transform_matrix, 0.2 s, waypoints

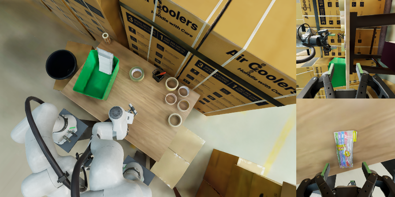R 259 -27 63, -10 3 -99, -32 -95 0, 85. L 21 18 7, 99 -10 -1, -1 0 -100, 60. Camera 329 -215 1201, 15 10 -98, 57 -82 0
right matrix: 0.942 -0.320 -0.101 0.259 -0.318 -0.947 0.033 -0.027 -0.106 0.001 -0.994 0.063; gripper: 0.085
left matrix: -0.104 -0.006 0.995 0.021 -0.995 0.000 -0.104 0.018 0.001 -1.000 -0.006 0.007; gripper: 0.060

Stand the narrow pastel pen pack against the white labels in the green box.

right matrix: 0.943 -0.318 -0.101 0.262 -0.316 -0.948 0.036 -0.025 -0.107 -0.002 -0.994 0.024; gripper: 0.086
